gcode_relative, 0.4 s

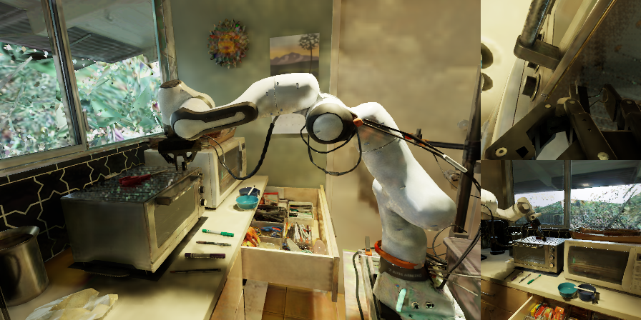R 768 -10 284, 25 -39 -89, 85 52 1, 31. Camera 203 765 517, 36 -90 -23, -93 -36 -4

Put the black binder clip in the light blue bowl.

G91 G1 X-8.0 Y-0.1 Z16.5 A0.1 B-0.1 C0.0 S0.4
